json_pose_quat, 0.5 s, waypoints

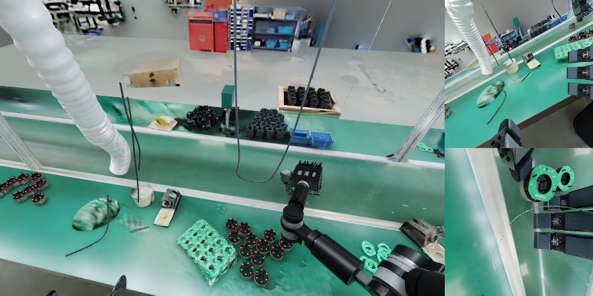R 624 -336 53, -22 -9 -97, -39 92 0, 33, tips -113 -62 133, -114 -118 131, -77 -120 129, -53 -138 122. L 218 409 141, 89 29 -35, 30 -95 -3, 114, tips -111 41 144, -161 175 130, -136 197 130, -109 215 122. Base. Camera 41 2 819, 75 0 -66, 0 -100 0
{"right": {"position": [0.624, -0.336, 0.053], "rotation": [0.115, 0.196, -0.973, 0.023], "gripper": 0.033, "thumb": [-0.113, -0.062, 0.133], "index": [-0.114, -0.118, 0.131], "middle": [-0.077, -0.120, 0.129], "ring": [-0.053, -0.138, 0.122]}, "left": {"position": [0.218, 0.409, 0.141], "rotation": [0.098, -0.814, -0.117, -0.560], "gripper": 0.114, "thumb": [-0.111, 0.041, 0.144], "index": [-0.161, 0.175, 0.130], "middle": [-0.136, 0.197, 0.130], "ring": [-0.109, 0.215, 0.122]}, "base": [0.000, 0.000, 0.000]}

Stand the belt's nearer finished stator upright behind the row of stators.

{"right": {"position": [0.624, -0.336, 0.081], "gripper": 0.031, "index": [-0.115, -0.118, 0.131], "ring": [-0.053, -0.137, 0.122]}, "left": {"thumb": [-0.112, 0.041, 0.144], "index": [-0.161, 0.174, 0.130], "middle": [-0.135, 0.196, 0.130]}}
